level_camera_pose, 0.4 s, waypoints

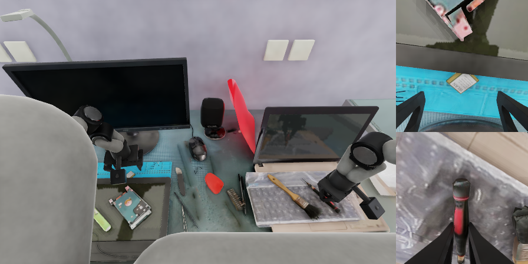R 403 587 284, 0 100 -1, -86 0 -52, 15. L -249 597 395, 0 100 0, -99 0 -16, 78. Base. Camera 630, 0 72 70, 100 0 0
R601647321500600499414500448015 L438649349500600500401500484078 B500500500

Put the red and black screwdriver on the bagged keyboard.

R601647322500600499414500449055 L438649349500600500401500484053
